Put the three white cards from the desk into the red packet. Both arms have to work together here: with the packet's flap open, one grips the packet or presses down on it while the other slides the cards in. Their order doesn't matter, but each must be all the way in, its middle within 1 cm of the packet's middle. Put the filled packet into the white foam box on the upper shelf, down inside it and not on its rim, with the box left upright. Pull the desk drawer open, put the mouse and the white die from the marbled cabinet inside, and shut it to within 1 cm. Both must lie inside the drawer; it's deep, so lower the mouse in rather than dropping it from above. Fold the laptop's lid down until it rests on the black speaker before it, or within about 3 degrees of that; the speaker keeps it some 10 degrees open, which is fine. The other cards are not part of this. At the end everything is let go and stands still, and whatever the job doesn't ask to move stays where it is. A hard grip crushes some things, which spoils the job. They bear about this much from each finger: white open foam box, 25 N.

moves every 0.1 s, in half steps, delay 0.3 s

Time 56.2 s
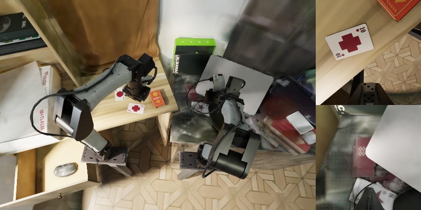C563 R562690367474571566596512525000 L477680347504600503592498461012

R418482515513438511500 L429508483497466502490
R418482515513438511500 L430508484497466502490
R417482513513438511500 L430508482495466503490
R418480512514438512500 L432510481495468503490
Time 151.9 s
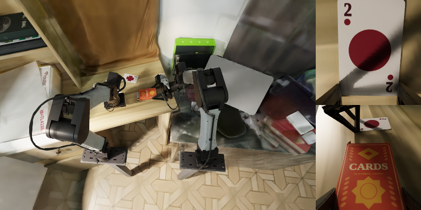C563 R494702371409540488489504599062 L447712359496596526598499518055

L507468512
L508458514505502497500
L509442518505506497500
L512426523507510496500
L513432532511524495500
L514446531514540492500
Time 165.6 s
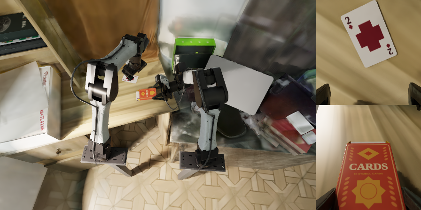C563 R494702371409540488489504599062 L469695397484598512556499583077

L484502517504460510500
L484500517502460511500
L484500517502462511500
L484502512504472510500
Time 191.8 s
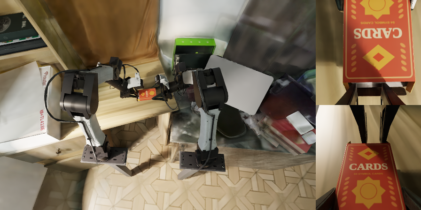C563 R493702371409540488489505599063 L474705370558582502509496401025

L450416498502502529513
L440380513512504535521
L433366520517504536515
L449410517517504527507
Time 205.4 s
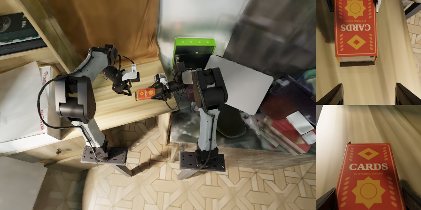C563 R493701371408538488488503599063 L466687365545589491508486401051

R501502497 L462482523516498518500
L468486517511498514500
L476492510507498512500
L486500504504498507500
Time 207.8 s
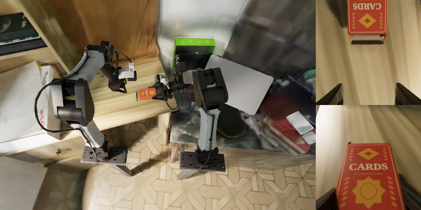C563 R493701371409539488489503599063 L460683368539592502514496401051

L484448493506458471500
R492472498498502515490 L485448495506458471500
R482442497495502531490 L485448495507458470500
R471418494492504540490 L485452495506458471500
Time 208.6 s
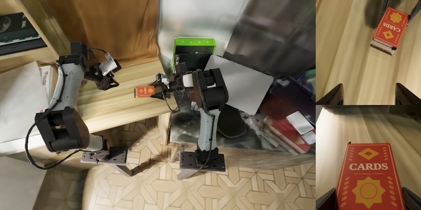C563 R490695374403522495492488599063 L451666367552577537556503417051

R451428481452522518490 L487470498501472478500
R446432493447528516490 L486468497503472477500
R445426510455536518490 L486468497503472477500
R447422516465538519490 L488470496503472477500
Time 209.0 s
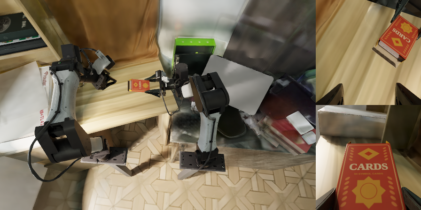C563 R483682369400506495494490599063 L449660366552570548568500426051

R447414521473542521490 L487468498503472477500
R449408524480544524490 L485468498503470477500
R452408525485544525490 L485472498500472477500
R445396524487550529490 L476456496503472470500
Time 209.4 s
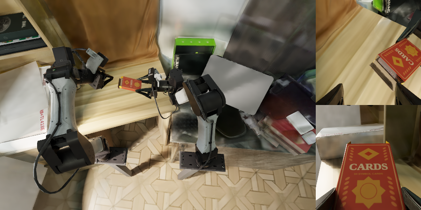C563 R474674367400499505505507600063 L446654366551563559577497437051

R437384524488556533490 L469440495509472464500
R432368523491560538490 L464426494514472461500
R434358531490562541490 L467418492517474459500
R440348539491566543490 L468414494518476456500
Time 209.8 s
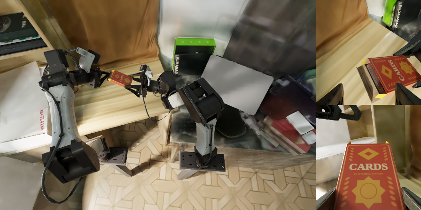C563 R462665366402491520519516597063 L441647365547553570586490450051

R446342538493566546490 L470412493517478455500
R451338535491566547490 L469412491517478455500
R454344533491566547490 L469412491517478455500
R485388533492554537490 L476428491511484460500
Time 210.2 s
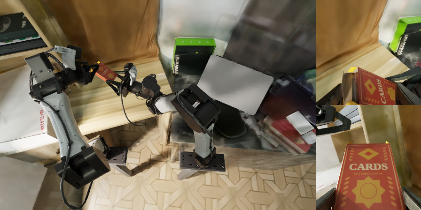C563 R446651365411481541536524590063 L434634364542535584591480463051

R509430534493540527490 L489456493502490461500
R520470530493528516490 L488472500500494469500
R517478525496520512490 L488478500500494477500
R514476519497514511490 L488484500498494482500
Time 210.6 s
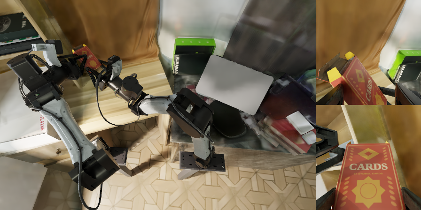C563 R438634365424469557549532581063 L429622362537519591590469470051

R512474516497512511490 L489488502500494484500
R509478511498508508490 L488486503499494487500
R506484506499506505490 L485488502499492487500
R504490502 L486492504498494489500
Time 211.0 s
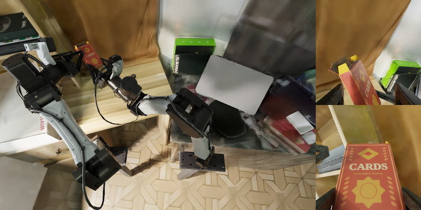C563 R439634368429468563553535578063 L428618362536513592588463471051

R503494501 L489496505500496493500
R500496500 L491500505
R499496498 L493504504
R499496498 L491504505
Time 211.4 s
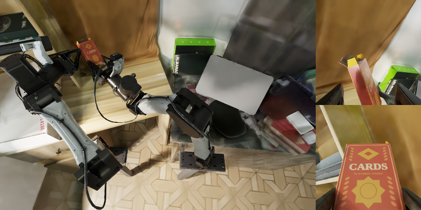C563 R440632369432467565555537575063 L427616362534511593587459473051

L491504505
L491504505
L493504504
L493504504
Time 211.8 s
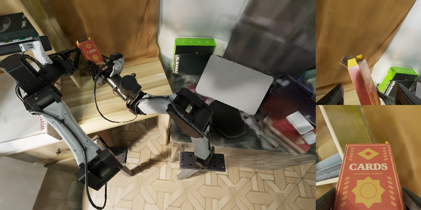C563 R440632369432467565555537575063 L427616362534510593587458473051

R501498497 L495502503
R501496497
hold
hold
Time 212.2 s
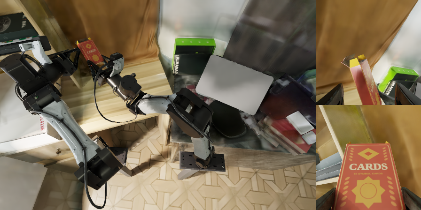C563 R440632369432467565555537575063 L427617362534511593586457474051

hold
L499504510494498487500
L499510517489496474500
L498518524483494464495
L498524527481494458495
L499524529481494458494
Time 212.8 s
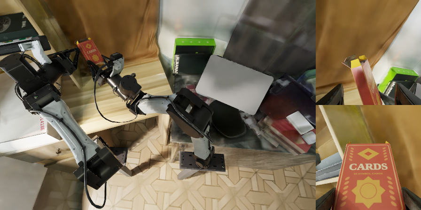C563 R440632369432467565555537575063 L426616363534511594585454475051

L502522529481494458500
L506518529487494471494
L507514526491496482495
L506512522494496490500
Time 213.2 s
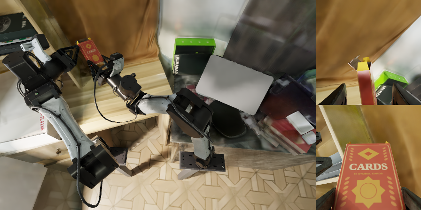C563 R440632369432467565555537575063 L426619367534512593574436481044

L504512521494496494500
L505512520495496496500
L505510520
L506508517
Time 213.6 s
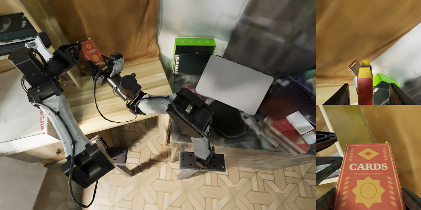C563 R440632369432467565555537575063 L427620370535512593570430483040

L504510514497498499495
L501508509497498499495
L501508506497500499494
L503506505497500499494
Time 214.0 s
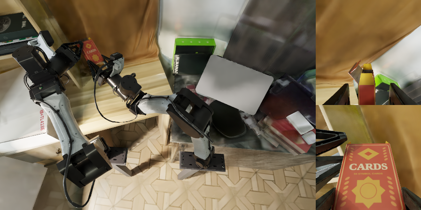C563 R440632369432467565555537575063 L428620373534512593570430484038

L505504504500500500494
L504504502500500500494
L503504501500500500494
L503502501500500500494
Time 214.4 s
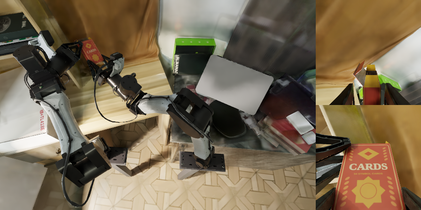C563 R441632369432467565554537576063 L427621373534513593569430485030

L503502501500500500494
L502500499500500500494
L500500500500500500494
L500500500500500500494
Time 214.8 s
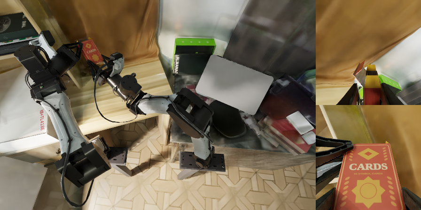C563 R440632369432467565554537576063 L428621374534513593569430485021

L499500498500500500494
L499500498500500500494
L499500498500500500495
L499500498500500500507
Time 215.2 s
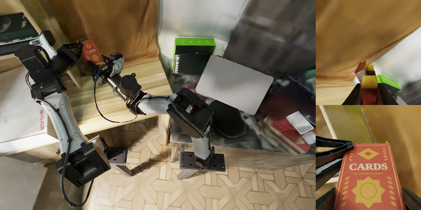C563 R440632369432467565555536575063 L428621374534513593569430485017

hold
hold
hold
hold
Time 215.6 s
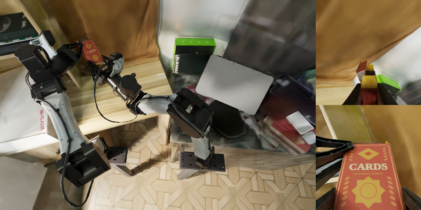C563 R440632369432467565555536575063 L428621374534513593569430485016

R500500500501500502522
R500500500501500502522
R498504501500500500516
R497510502
R510524489
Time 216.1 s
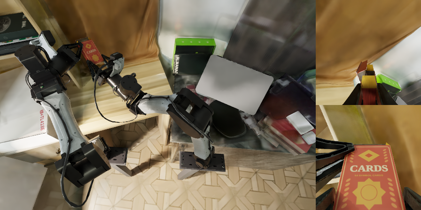C563 R441631369432465565554537576083 L428622374534513593569429485015

R523538477
R531544470 L491470505501498502500
R530538468 L485442509500496504500
R526530470 L480418513504496507500
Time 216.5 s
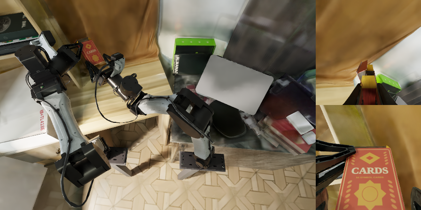C563 R443633367432465565554537576083 L428622374534513593569429485015

R531532470 L467404499513484520500
R533540466 L457408484515474528500
R523532477 L465432484513478525500
R513520490 L461430479515476528500
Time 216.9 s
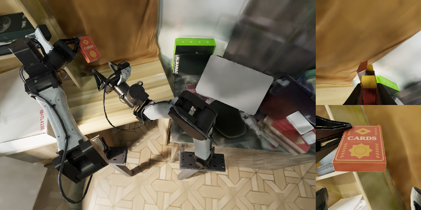C563 R448638362431465564553536577083 L426614375532515594570429488015

R507508500 L457424472514472531500
R507504500 L466428474514476527500
R507504500 L465420470516474530500
R505506501 L460420466514472531500
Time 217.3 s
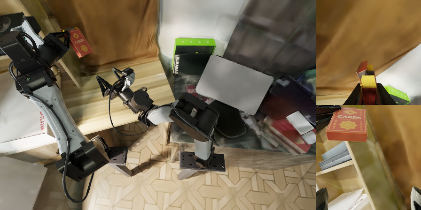C563 R450641359430466563553536577083 L420607372518514597578438495015

R504504500 L467432473512476528500
R503504501 L466426471513474529500
L459422471513470532500
L466432474511476526500
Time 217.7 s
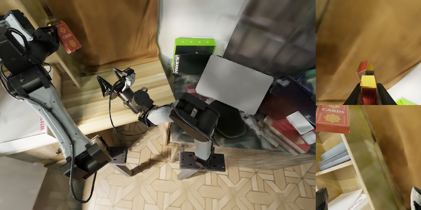C563 R450642359431466564554536576083 L414597368504510599586449502015

L460430477511474529500
L453430477511470529500
L462440483510476524500
L459436483507474524500
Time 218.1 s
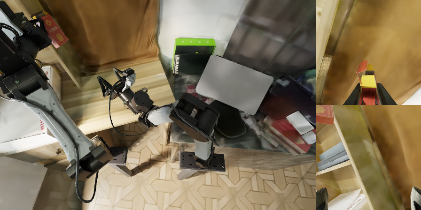C563 R451642359432466565554536576083 L410589365492505600591459510015

L452426483507474526500
L451424481507474526500
L449422482506474529500
L448422485506472529500
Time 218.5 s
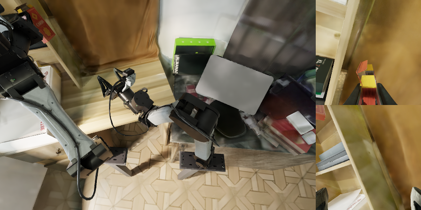C563 R451642359432466565554536576083 L404580363479500598593469520015

L452428487505474527500
L449428486504472526500
L449428486504472526500
L451430485506474525500
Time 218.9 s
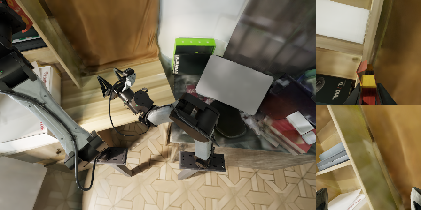C563 R451642359432466565554536576083 L396569361468493594593481531015

L467452488504480518500
L472460489502482515500
L475458490504484514500
L473458491504486514500
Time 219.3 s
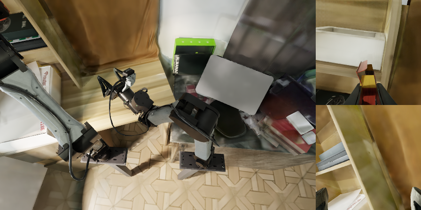C563 R451642359432466565554536576083 L389561360458487590591490541015

L476466491503486512500
L480470494502488511500
L483472492502490511500
L484472493504490510500
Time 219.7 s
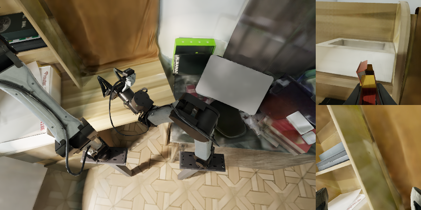C563 R451642359432466565554536576083 L386556360454484587589495546015

L484474493502490508500
L484474493502490508500
L487478494502492508500
L491484494501494506500
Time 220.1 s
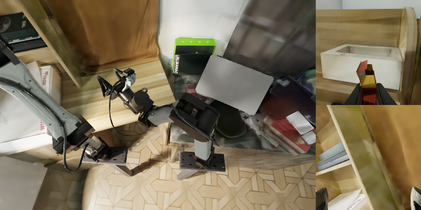C563 R451642359432466565554536576083 L384553359451481585587498550015

L494488494
L495488496
L495488496
L495488496
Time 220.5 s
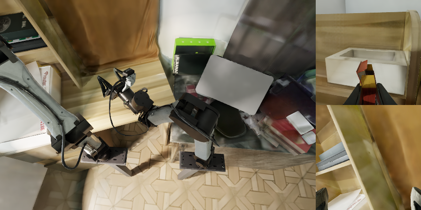C563 R451642359432466565554536576083 L383552359450481584586499551015

L497490495
L498494497
hold
hold
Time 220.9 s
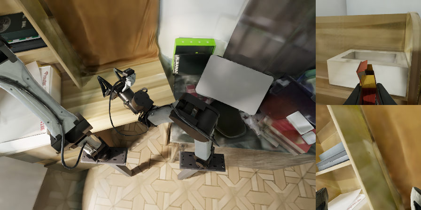C563 R451642359432466565554536576083 L383551359449480583585500552015

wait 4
L496474505515508498500
L490450511528516497500
L489438516538522493500
L493442523539530488500
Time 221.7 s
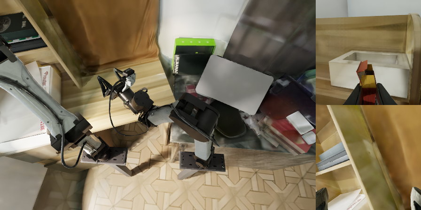C563 R451642359432466565554536576083 L382549359448477583585500553015

L494444525541532487500
L496442524541534487500
L493452530538532486500
L489462540537530487500
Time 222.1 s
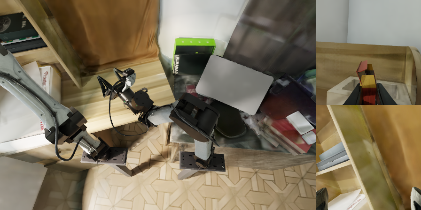C563 R451642359432466565554536576083 L379537360455457578589490545015

L487482555528522488500
L483498569519514489500
L480508571514506492500
L480508566513500494500
